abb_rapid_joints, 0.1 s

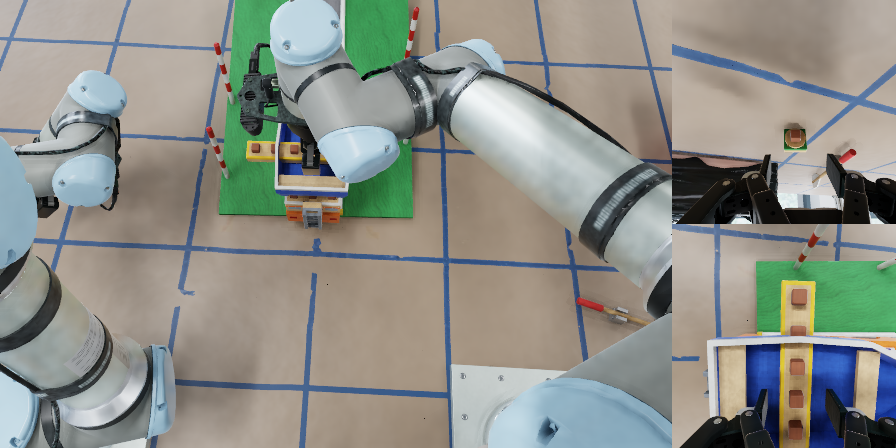R joints 120 -81 105 -121 -94 -62, 432 6 184, 14 1 -99, 99 2 14, 59. L joints -76 -102 -133 -41 135 80, 368 522 66, -25 66 -71, -94 -35 0, 59. Camera -4 -44 900, 39 1 -92, 5 -100 1
T_ROB_R: MoveAbsJ [119.9,-80.8,104.8,-121.5,-94.4,-62.2], vmax, fine, tool0;
T_ROB_R: g_MoveTo 59.2;
T_ROB_L: MoveAbsJ [-76.2,-102.3,-132.9,-40.8,135.1,80.2], vmax, fine, tool0;
T_ROB_L: g_MoveTo 59.1;

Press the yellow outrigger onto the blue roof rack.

T_ROB_R: MoveAbsJ [119.9,-80.3,105.3,-122.4,-94.3,-62.3], vmax, fine, tool0;
T_ROB_L: g_MoveTo 59.3;
